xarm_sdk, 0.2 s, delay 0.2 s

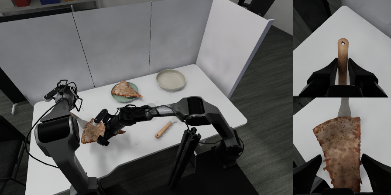R 244 209 110, 31 47 -83, 76 -65 -9, 99. L 416 376 143, 35 32 -88, 68 -74 0, 23. Camera -201 155 822, 63 -22 -75, -33 -94 0
right.set_servo_cartesian([244.5, 209.0, 110.1, -173.6, -33.8, 45.8])
right.set_gripper_position(842)
left.set_servo_cartesian([416.5, 376.1, 142.8, 180.0, -28.6, 42.6])
left.set_gripper_position(198)

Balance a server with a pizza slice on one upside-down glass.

right.set_servo_cartesian([242.6, 204.0, 119.7, -173.6, -33.6, 45.7])
right.set_gripper_position(850)
left.set_servo_cartesian([416.3, 376.2, 142.8, 179.9, -28.5, 42.7])
left.set_gripper_position(171)
